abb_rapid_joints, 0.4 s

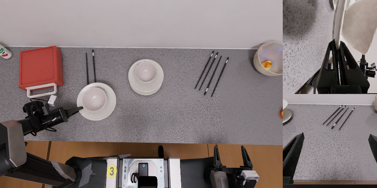R joints 1 3 -8 5 -2 1, 122 -331 199, 99 -1 -12, -1 -100 1, 94. L joints 26 105 -36 5 -73 -7, 292 296 109, 46 -83 -32, 9 -31 95, 6. Camera 151 11 843, 28 0 -96, 1 -100 1
T_ROB_R: MoveAbsJ [1.2,2.8,-7.9,5.3,-2.1,0.8], vmax, fine, tool0;
T_ROB_R: g_MoveTo 94.5;
T_ROB_L: MoveAbsJ [26.2,105.3,-35.9,5.4,-73.3,-6.6], vmax, fine, tool0;
T_ROB_L: g_MoveTo 6.5;

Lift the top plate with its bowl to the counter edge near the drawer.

T_ROB_L: MoveAbsJ [39.2,114.6,-37.2,33.4,-74.2,26.7], vmax, fine, tool0;
T_ROB_L: g_MoveTo 0.0;
